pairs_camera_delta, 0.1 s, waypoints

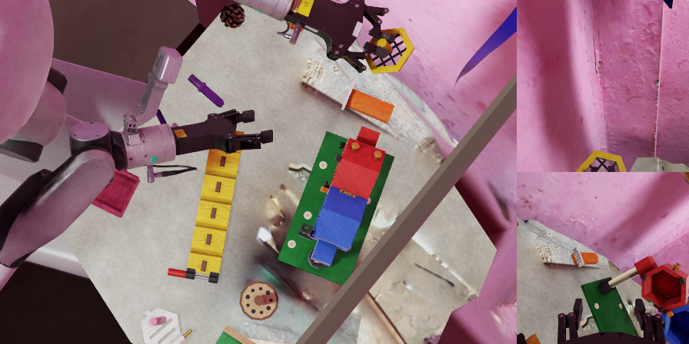R -6 -70 1237, 92 -19 33, 38 47 -79, 65. L 166 -172 1073, 91 39 15, -37 92 -14, 13. Camera 1343, 0 -18 -98

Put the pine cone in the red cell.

R: position x=-22 y=-32 z=+17 rotation rx=+11.0 ry=-7.7 rz=-5.0 grip=+1 | L: position x=+0 y=+0 z=-1 rotation rx=-0.2 ry=+0.3 rz=+0.0 grip=-13
